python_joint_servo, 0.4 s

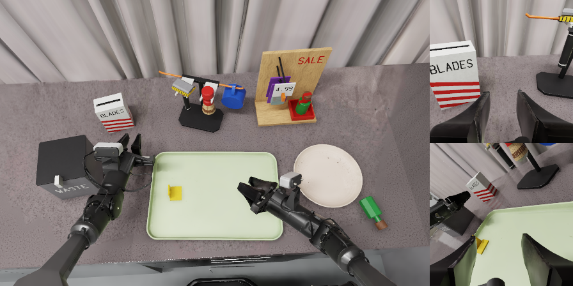R joints 19 71 -21 -47 -45 73, 278 -89 101, 65 74 -19, 48 -59 -66, 48. L joints -9 81 -39 -7 -22 4, 419 225 108, 95 -12 -28, -13 -99 1, 29. Camera 17 -8 848, 46 0 -89, -3 -100 -2
right.servo_j([0.324, 1.235, -0.363, -0.819, -0.789, 1.278])
right.gripper.move(0.048)
left.servo_j([-0.156, 1.418, -0.684, -0.122, -0.389, 0.064])
left.gripper.move(0.029)

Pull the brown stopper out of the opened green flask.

right.servo_j([0.339, 1.077, -0.276, -0.631, -0.554, 1.463])
left.gripper.move(0.030)
